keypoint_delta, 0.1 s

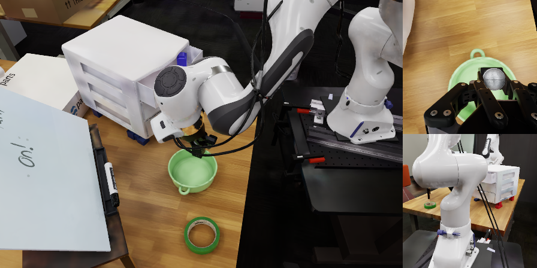R -8 667 554, 15 94 31, 90 -1 -43, 32. Camera 789, 0 74 67, 100 0 0

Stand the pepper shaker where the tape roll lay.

R508501507530499485471500512
